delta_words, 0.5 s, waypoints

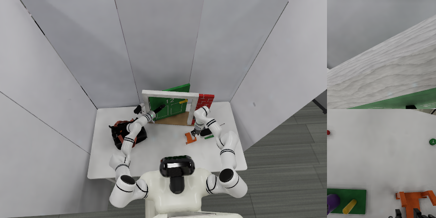R 218 1258 483, 2 100 -5, -94 0 -33, 25. L -25 1131 657, 56 43 71, 57 -82 5, 0. Camera 1371, -2 87 49, 100 2 0

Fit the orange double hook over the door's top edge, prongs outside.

R left 3 down 3 away 1 ccw 1 open 1 L left 1 up 1 away 12 ccw 2
